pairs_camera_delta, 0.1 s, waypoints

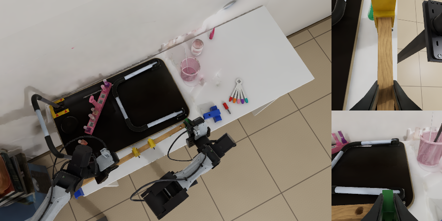R 91 49 1142, -49 -71 51, 87 -46 19, 12. L -206 219 1117, 63 -1 78, 49 78 -38, 16. Camera 1249, 0 -26 -97

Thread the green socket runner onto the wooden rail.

R: position x=+11 y=-8 z=-6 rotation rx=+2.5 ry=+2.9 rz=-1.0 grip=-4 | L: position x=-1 y=+2 z=-1 rotation rx=-0.5 ry=-0.1 rz=+0.2 grip=-16
